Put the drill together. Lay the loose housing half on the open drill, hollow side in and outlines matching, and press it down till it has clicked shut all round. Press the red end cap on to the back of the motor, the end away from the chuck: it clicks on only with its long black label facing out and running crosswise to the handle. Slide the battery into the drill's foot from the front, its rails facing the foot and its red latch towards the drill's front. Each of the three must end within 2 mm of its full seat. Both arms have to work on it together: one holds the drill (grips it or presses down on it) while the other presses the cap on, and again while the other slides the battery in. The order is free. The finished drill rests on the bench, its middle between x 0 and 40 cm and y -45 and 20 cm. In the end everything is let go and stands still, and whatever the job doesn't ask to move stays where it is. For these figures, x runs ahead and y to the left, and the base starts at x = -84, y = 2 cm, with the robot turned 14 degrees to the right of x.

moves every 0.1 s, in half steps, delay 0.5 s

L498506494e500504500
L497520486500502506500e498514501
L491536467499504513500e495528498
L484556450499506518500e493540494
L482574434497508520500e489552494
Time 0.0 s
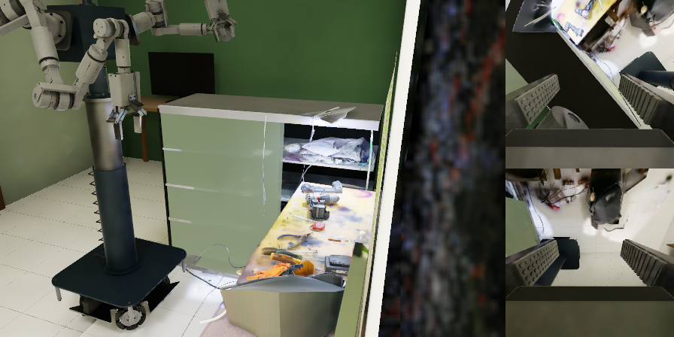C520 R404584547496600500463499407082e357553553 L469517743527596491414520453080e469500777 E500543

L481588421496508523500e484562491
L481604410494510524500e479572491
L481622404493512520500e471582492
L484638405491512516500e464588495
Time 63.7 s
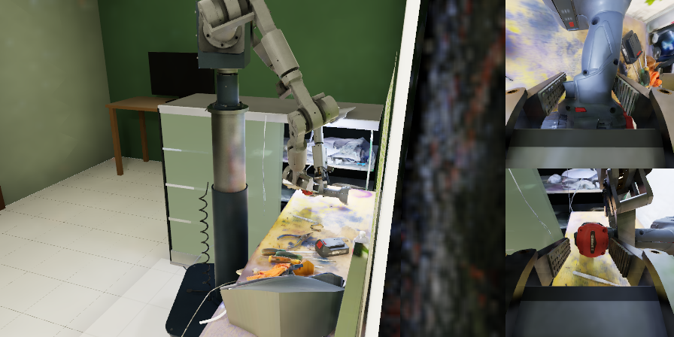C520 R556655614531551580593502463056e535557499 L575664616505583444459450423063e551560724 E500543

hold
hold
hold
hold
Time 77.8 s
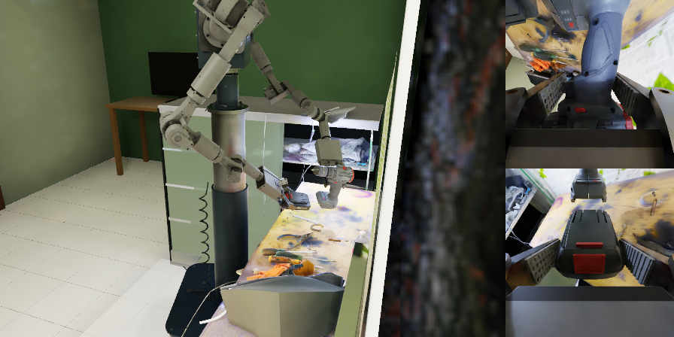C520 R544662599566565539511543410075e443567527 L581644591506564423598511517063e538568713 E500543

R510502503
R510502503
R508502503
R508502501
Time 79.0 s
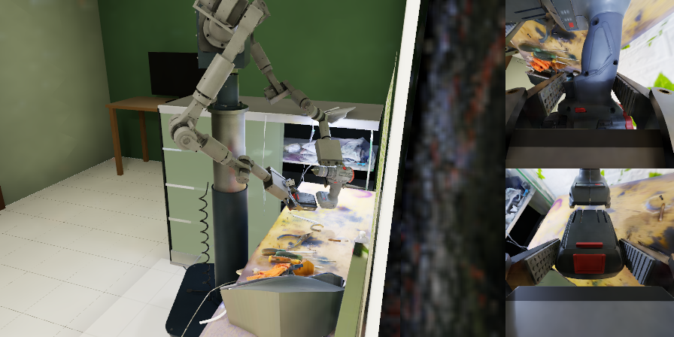C520 R550664601566565539511543410075e448569530 L581644591506564423598511517063e538568713 E500543

R506500502
R506500502
R504502502
R504500502
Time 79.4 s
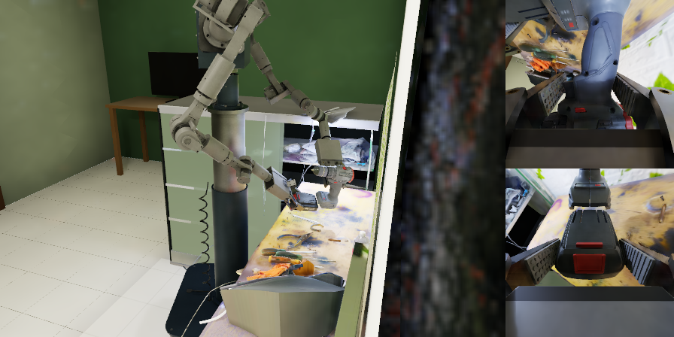C520 R551664602566565539511543410075e449570530 L581644591506564423598511517063e538568713 E500543

R504500500
R504502500
hold
hold
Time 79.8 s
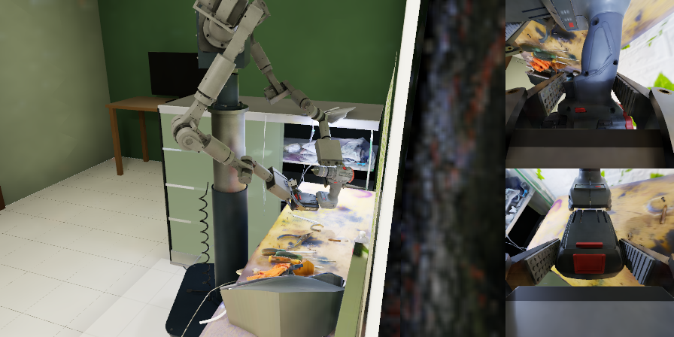C520 R552664602566565539511543410075e450570531 L581644591506564423598511517063e538568713 E500543

hold
hold
R506498502500498500490
R512498501
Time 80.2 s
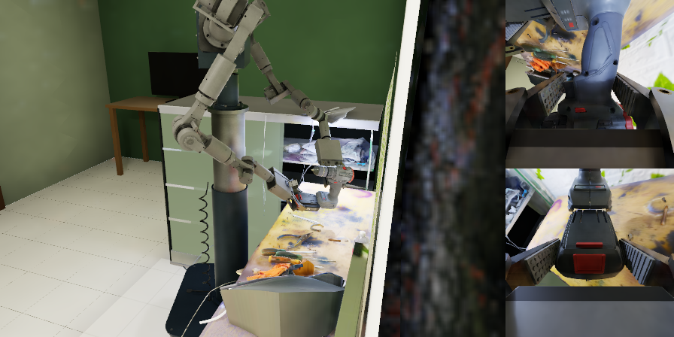C520 R553664602566565539511543410075e451570531 L581644591506564423598511517063e538568713 E500543

R512498501
R510500501
R508502501
R508502501
R508502501
R508500501
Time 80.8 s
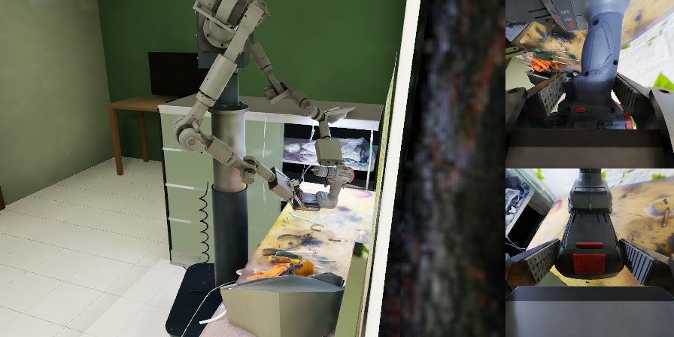C520 R554664602565565539511543410075e452571531 L581644591506564423598511517063e538568713 E500543

R506500502
R504502502
R506502502
R504500502
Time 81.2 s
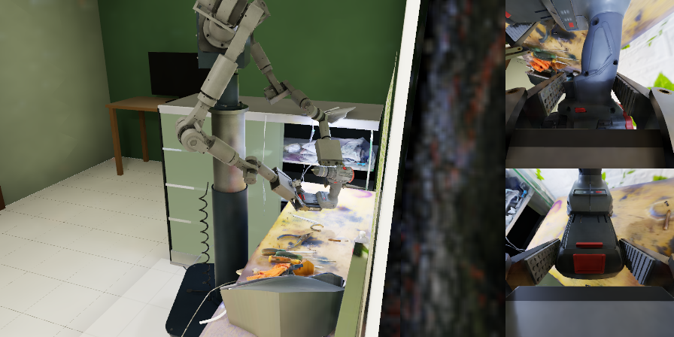C520 R556664602565565539512543410075e453571531 L581644591506564423598511517063e538568713 E500543

R504500502
R504502502
R504502502
R504500502
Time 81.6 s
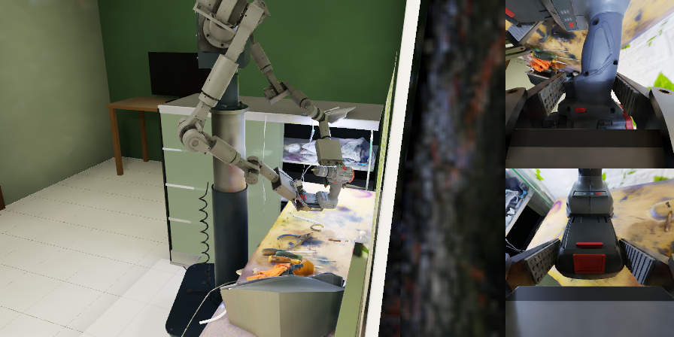C520 R557665603565565539512543410075e454572531 L581644591507564423598511517063e538568713 E500543

R506500502
R506502502
R504500502
R504500502
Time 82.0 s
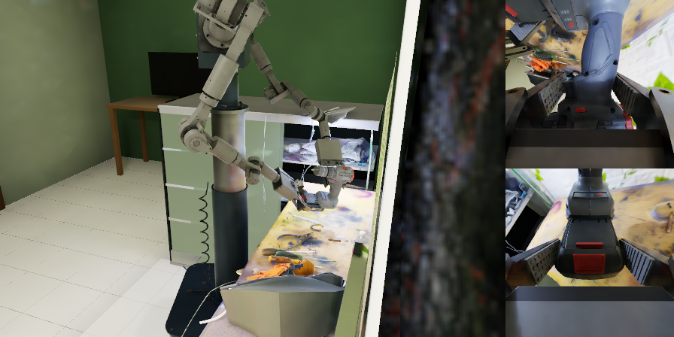C520 R558665603565565539512543410075e455572532 L581644591507564423598511517063e538568713 E500543

hold
hold
hold
hold
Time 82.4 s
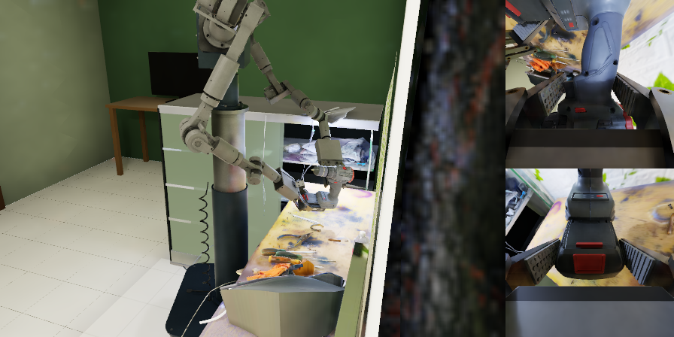C520 R559665603565565539511543410075e456572532 L581644591507564423598511517063e538568713 E500543

hold
R510504503
R518506505502500498490
R520506505e529510488
R518508505
R514504503
R512502503
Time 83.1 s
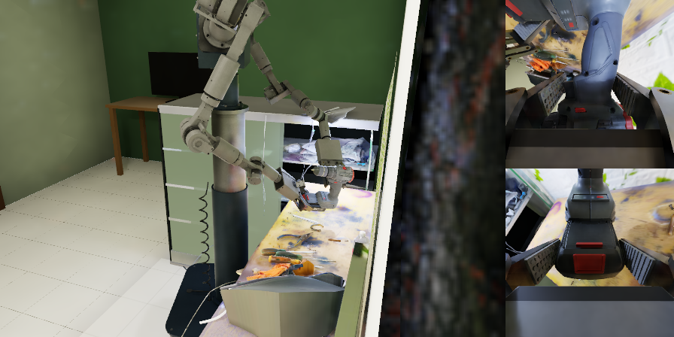C520 R560665604565565539512543410075e457573532 L581644591507564423598511517063e538568713 E500543

R512504503
R512504503
R512502503
R510502503
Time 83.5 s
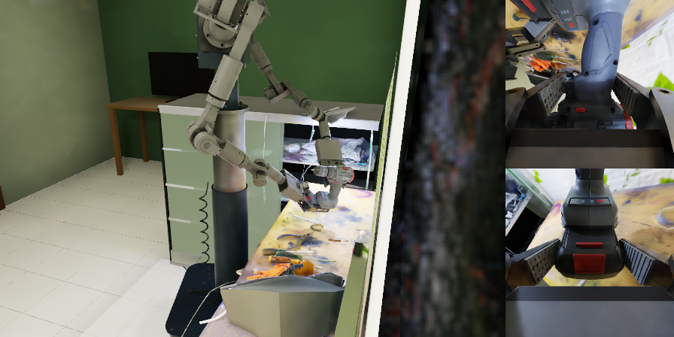C520 R564666604566564540512543411075e462574532 L581644591507564423598511517063e538568713 E500543

R510502501
R508502501
R508500501
R506502502
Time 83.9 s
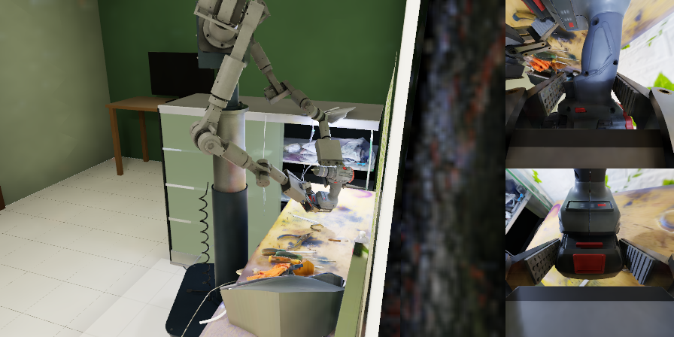C520 R567667605566564540512543411075e464575532 L581644591507564423598511517063e538568713 E500543

R506502502
R506500502
R506500502
R504502502
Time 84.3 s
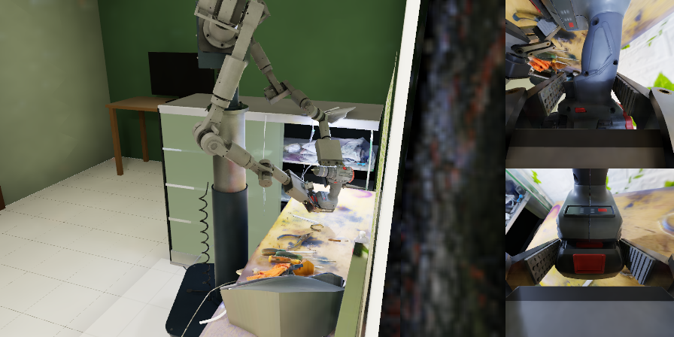C520 R569667605566564540512543411075e466575533 L581644591507564423598511517063e538568714 E500543

R504502502
R504500502
R506500502
R506502502
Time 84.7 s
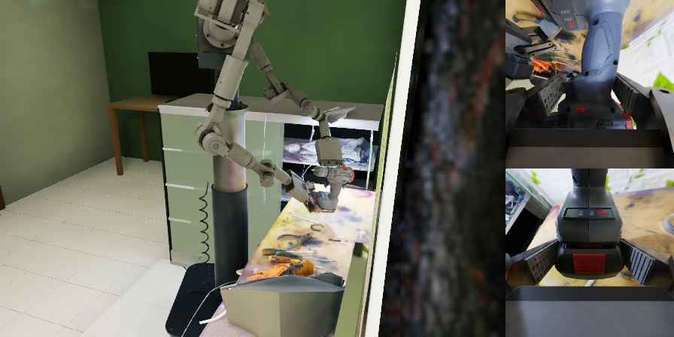C520 R570668606566564540512543411075e467576533 L581644591507564424598510517063e538568714 E500543

R504500502
R504500502
R506500500
R506500502
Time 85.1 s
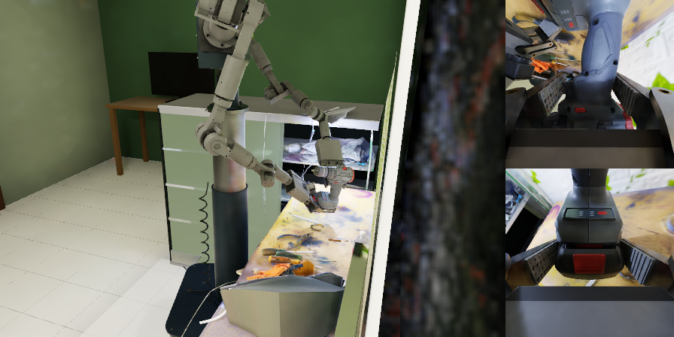C520 R570668606566564540512543411075e468576533 L582645592507564424598509517063e538568714 E500543

R504502502
hold
hold
hold
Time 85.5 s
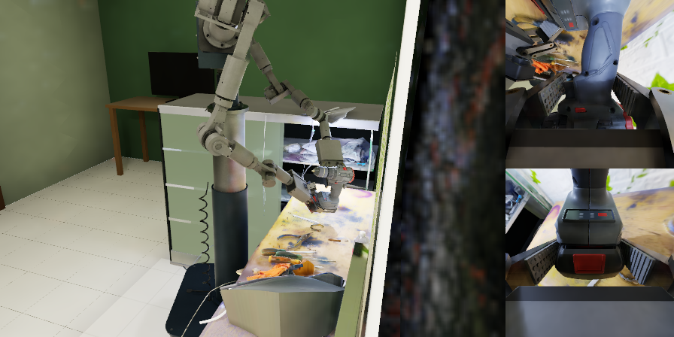C520 R571668607565564540512543411075e469576533 L582645592507565424598509517063e538568714 E500543

hold
R498500498
R496498498
R496498498
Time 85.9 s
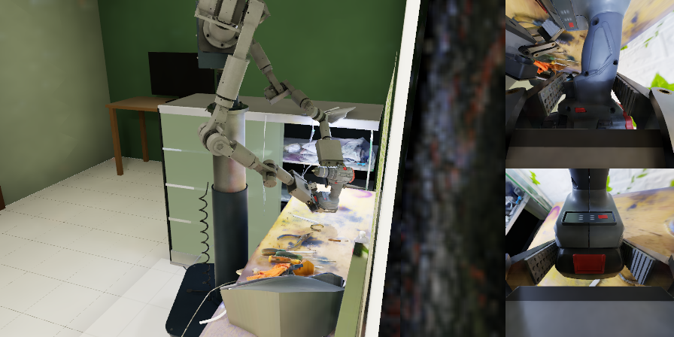C520 R572668607566564540512544411076e469576534 L582645592507564424598509517063e538568714 E500543

R496500498
R494500500
R496498498
R496500498e499500490
R494500498
R496498498
R496500498
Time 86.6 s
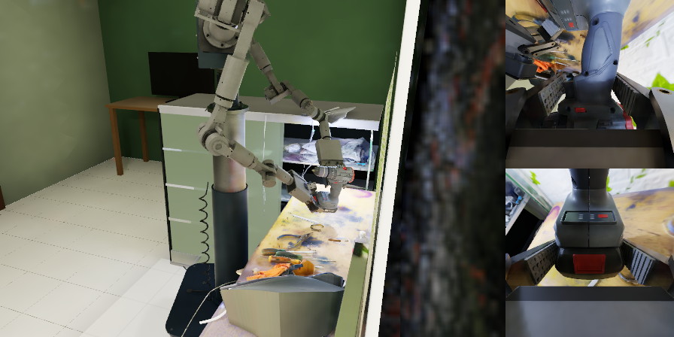C520 R571668606566564540512544411076e469576533 L581644591507564424598510517063e538568714 E500543

hold
hold
hold
hold
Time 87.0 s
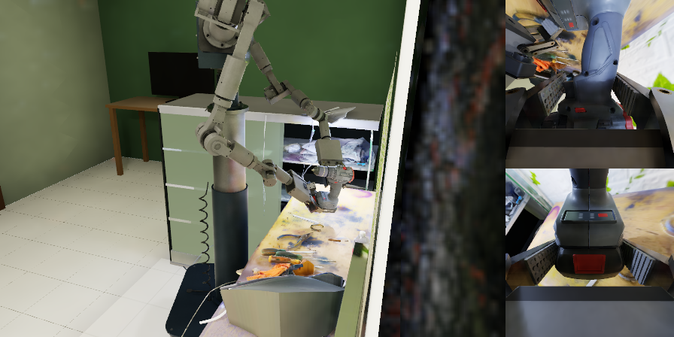C520 R570668606566564540512544411076e468576533 L581644591507564423598511518063e538568714 E500543

R498500500502500500514
R498500500502500500506
R500500500500500500506
hold
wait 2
